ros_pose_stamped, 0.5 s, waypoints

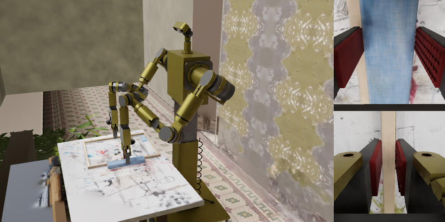R 448 -146 24, -1 -2 -100, 4 -100 2, 12. L 437 213 33, 0 2 -100, -4 100 2, 47. Base. Camera 671 1676 859, -29 -89 -34, -95 31 0
right_pose: {position: {x: 0.4482, y: -0.1464, z: 0.0241}, orientation: {x: 1.000, y: 0.018, z: -0.004, w: 0.012}}
right_gripper: {position: 0.0121}
left_pose: {position: {x: 0.4372, y: 0.2131, z: 0.0334}, orientation: {x: -0.020, y: 1.000, z: 0.009, w: 0.001}}
left_gripper: {position: 0.0469}
base: {forward: 0.0000, left: 0.0000, turn_left: 0.000}

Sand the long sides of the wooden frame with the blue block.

right_pose: {position: {x: 0.4488, y: -0.1432, z: 0.0246}, orientation: {x: 1.000, y: 0.017, z: -0.003, w: 0.007}}
right_gripper: {position: 0.0000}
left_pose: {position: {x: 0.4083, y: 0.2115, z: 0.0341}, orientation: {x: -0.023, y: 1.000, z: 0.008, w: 0.001}}
left_gripper: {position: 0.0033}
base: {forward: -0.0001, left: 0.0000, turn_left: 0.000}
